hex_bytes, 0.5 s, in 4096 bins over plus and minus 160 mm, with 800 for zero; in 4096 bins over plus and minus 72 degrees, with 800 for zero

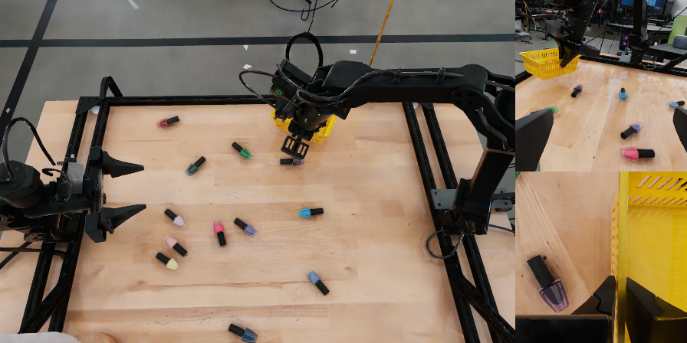R 104 657 422, -15 95 29, 40 -21 89, 3. L -225 563 228, 97 12 21, 22 -10 -97, 80. Camera 742, 0 91 42, 100 0 0

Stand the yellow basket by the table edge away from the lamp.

92374A88889487E5EBFFF800800800800800800000
